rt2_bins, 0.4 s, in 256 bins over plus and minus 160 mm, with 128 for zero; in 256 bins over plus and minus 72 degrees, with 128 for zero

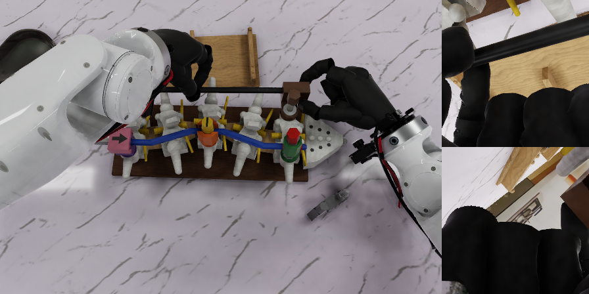R 476 -125 88, 5 99 -14, -100 5 -3, 17, tips -11 -129 205, -5 -150 197, -24 -125 103, -9 -127 94, 10 -120 89. L 481 44 95, -29 -49 -82, 94 0 -33, 5, tips 6 154 187, 5 157 181, -15 136 94, 0 135 82, 16 126 79. Camera 151 -2 700, 35 2 -93, 0 -100 -2

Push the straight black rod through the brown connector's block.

0 128 128 128 128 128 128 255 128 128 128 128 128 128 128 128 128 128 128 128 128 128 128 128 127 128 128 128 129 255 128 128 128 128 128 128 128 128 128 128 128 128 128 128 128
